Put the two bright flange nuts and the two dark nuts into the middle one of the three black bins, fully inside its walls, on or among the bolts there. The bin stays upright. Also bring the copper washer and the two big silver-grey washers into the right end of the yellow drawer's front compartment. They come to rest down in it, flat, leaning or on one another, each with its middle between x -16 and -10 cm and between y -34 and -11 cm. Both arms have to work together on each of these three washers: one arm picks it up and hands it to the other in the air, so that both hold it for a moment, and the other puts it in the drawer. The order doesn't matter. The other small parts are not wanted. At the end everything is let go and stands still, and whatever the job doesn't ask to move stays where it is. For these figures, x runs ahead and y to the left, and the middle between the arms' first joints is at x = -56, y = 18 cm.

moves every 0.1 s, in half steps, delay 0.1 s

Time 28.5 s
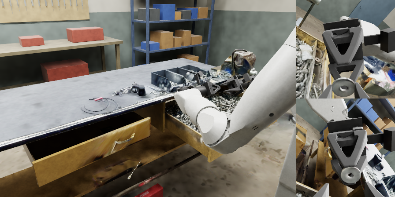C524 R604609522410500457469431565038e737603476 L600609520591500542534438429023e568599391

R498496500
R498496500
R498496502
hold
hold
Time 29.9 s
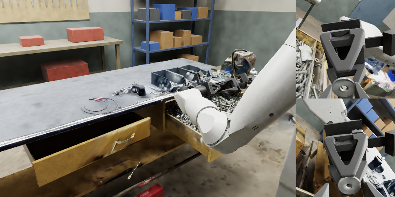C524 R599608521410500457469430565038e733604475 L600609520591500542533438429023e568599391

R487500496
R494500499500500498495
R498502500500500498495
R500500502500500500490
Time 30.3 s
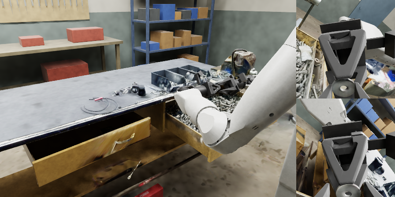C524 R598608520410500457469431565034e732604475 L600609520591500542533438429023e568599391

R500500502500500500490
R502502500500500500490
R502502502500500500490
R500502500500500500490
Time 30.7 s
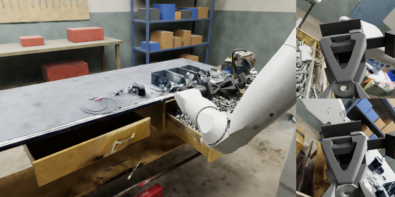C524 R598608520410500457469431565024e732604475 L600609520591500542533438429023e568599391

R500502500500500500495
R500502500500500500495
R500502502500500500495
R500500500500500500505
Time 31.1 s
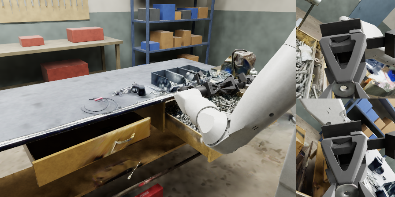C524 R598608520410500457469431565024e732604475 L600609520591500542533438429023e568599391

R500500500
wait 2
L500500500500500500514
L500500500500500500513
L500500500500500500509
hold
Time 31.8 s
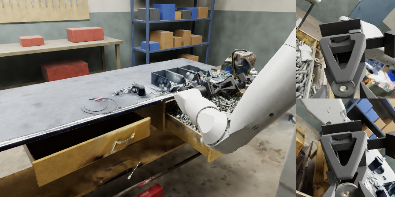C524 R598608520410500457469431565024e732604475 L600609520591500542533438429035e568599391

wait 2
R527502511501502494500 L480502493499500504500
R551502525502504487500 L461500487497500507500
R567502534503506481500 L444502484493500518500
R576510537503508473500 L435498488491500526500
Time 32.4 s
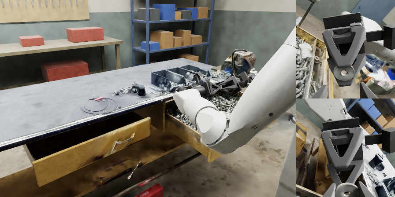C524 R604608524409507459466432565024e738602477 L596610518591504542535438430035e565597390

R571512530505508471500 L434494494491502530500
R570510526505508471500 L439490499491502530500
R568512526505508471500 L441494501489502530500
R570514528505508471500 L441494501491502530500
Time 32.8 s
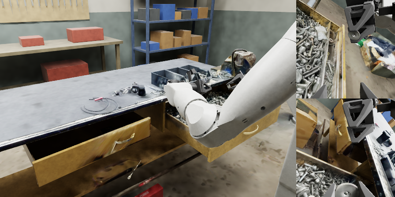C524 R617610531410526465457439566024e750596480 L584610516589525539546441434035e555590389

R571514530505508471500 L438494504491502530500
R570516528505506471500 L438492505491502530500
R568516528505506471500 L438490507491502528500
R566514528505508471500 L438490507491502528500
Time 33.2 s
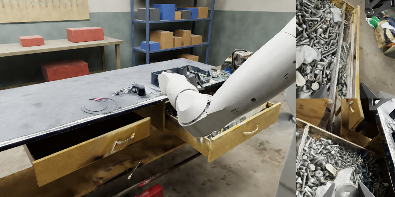C524 R630613537415544471449446567024e761589483 L574609517583544535556447436035e547583391

R568514528505508471500 L439492509491502528500
R568516528505508471500 L437492510491502530500
R568520528505508471500 L435492512491502530500e457446522
R568518528505508471500 L437490514491502528500e458444524
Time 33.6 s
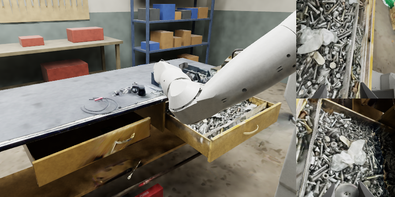C524 R643617543424562478443455569024e769581486 L564610518573562529563454438035e540575395

R568518528505508471500 L432486515491500530500
R566518528505508471500 L432484517491500530500
R566520528505508471500 L436488516491502528500
R566520528505508471500 L438492518491502528500
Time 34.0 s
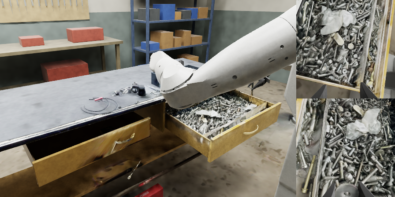C524 R656621549437576484439465572024e775574489 L552609520560576523571463440035e534565400

R566522528504508469500 L440492517491502530500
R567522530505508471500 L442490519491502528500
R565522531505508471500 L441490521491502528500
R566526528505508471500 L443490523493502528500
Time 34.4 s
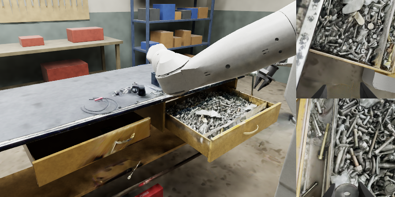C524 R668625554453588489437476574024e779568492 L540610522544588516576473441035e531558406

R564530529505508471500 L446490524493502528500
R563530531505508471500 L447494522491502528500
R562534529505508471500 L446498524491502528500
R557530532505508473500 L450496526491502528500
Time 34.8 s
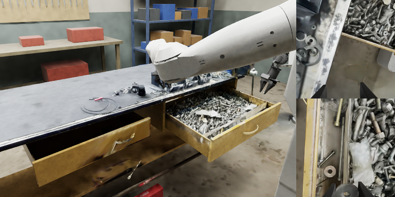C524 R680632558470595493437486577024e780564495 L531610525528595510579483442035e529552412

R553534533505508473500 L450500528493502528500
R548538530505510473500 L454504527493502526500
R528524519503506483500 L471502520495502517500
R515524514504504487500 L481508518497502515500
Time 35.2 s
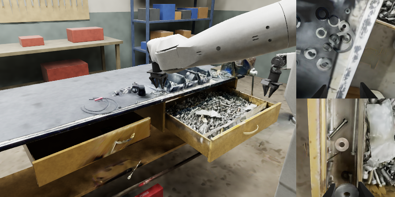C524 R691641563490599497440497580024e779563498 L521613529510599503581494442035e531548420

R511528514503506485500 L481514516495502515500
R510532510503506485500 L481516516495502517500
R501524504502504491500 L489510516498502513500
R499518504 L494508509499502506500
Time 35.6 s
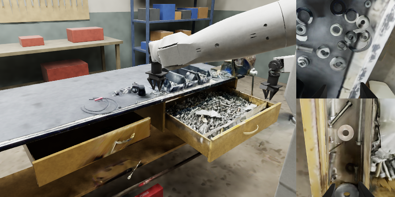C524 R694646565500600499442501581024e776565498 L518616531501600500581499441035e532547425

R499516504 L495510505
R499516504 L497512505
R498518500 L496512503
R496518499 L498512502
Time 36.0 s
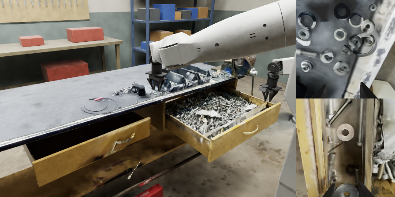C524 R694648565501600500443501582024e775567498 L518617531501600500580499440035e533548426

R496516501 L500516500
R496512503 L500516500
R498506502 L500510500
L500504502
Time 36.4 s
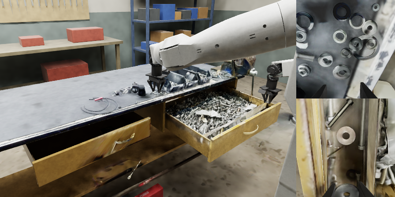C524 R694651565501600499443501582024e774568498 L518619531500600499580499440035e534549426

hold
hold
hold
hold
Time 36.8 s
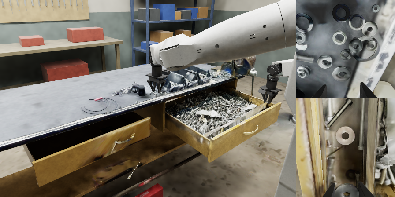C524 R694651565500600500443501582024e774568498 L518619531500600500580500440035e534549426

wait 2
R502518502 L498510500
R507538505 L498520502
R507550503 L500528502
R504550497 L504532501500500500500
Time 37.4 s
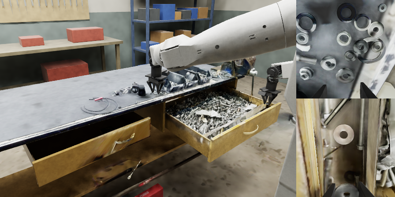C524 R695657566501600500443500582024e773570497 L517622532499600500580500440035e535550427

R498546500 L504526499
R498546502 L504518499
R496528503498500500514 L502508500502500500495
R496510501498500500505 L502508500500500500495
